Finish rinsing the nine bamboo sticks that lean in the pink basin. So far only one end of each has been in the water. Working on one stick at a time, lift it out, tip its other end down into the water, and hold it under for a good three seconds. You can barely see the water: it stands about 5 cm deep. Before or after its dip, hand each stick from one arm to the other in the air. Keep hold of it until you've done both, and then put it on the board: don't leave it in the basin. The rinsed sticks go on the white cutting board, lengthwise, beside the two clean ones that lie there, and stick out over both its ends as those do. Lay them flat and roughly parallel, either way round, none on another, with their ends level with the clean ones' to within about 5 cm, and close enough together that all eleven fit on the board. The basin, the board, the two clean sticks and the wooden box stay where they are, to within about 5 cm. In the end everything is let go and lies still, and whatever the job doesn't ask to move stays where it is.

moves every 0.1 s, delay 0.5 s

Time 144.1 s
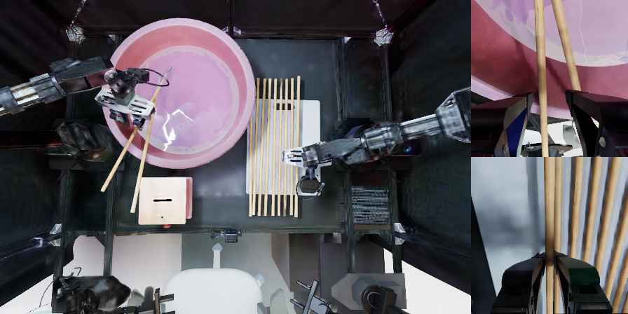C585 R558709265496600499600504495007 L425678287491593463404502529030

R504503499
R503502500
hold
hold
hold
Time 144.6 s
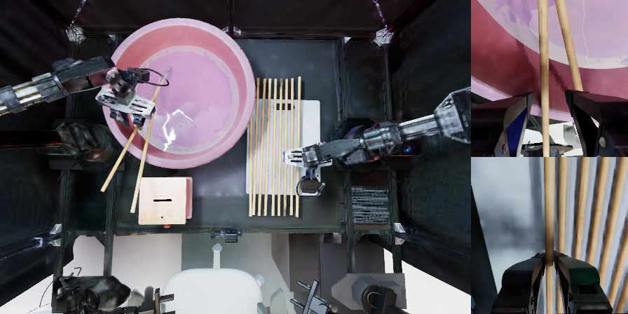C585 R560710265498600499600502495007 L425679288490592463404501528030

hold
R498500500 L500504499
R498500500500499501493 L500508499
R497501500 L500511500
R496502500 L500511500
R498504500 L500511500
R499505500 L500512500
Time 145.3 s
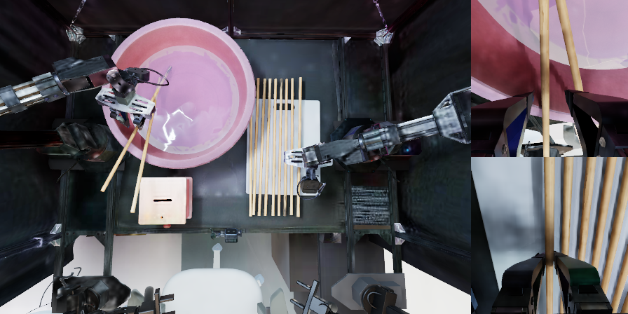C585 R561711265500600499600500495007 L425679288489592463404500528030

R499505500 L501513500
R500505501 L500514500
R500503501 L500509500
R500502501 L500504500
hold
